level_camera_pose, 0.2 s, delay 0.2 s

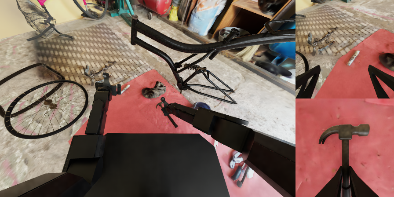R 146 749 307, -17 94 28, 86 0 51, 14. L -248 507 393, -10 51 85, 99 16 2, 99. Base. Camera 770, 0 87 49, 100 0 0
R536687327483594528586500551014 L438627348490551585599516502099 B500500500

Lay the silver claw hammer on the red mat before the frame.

R537687327483594529586500551000
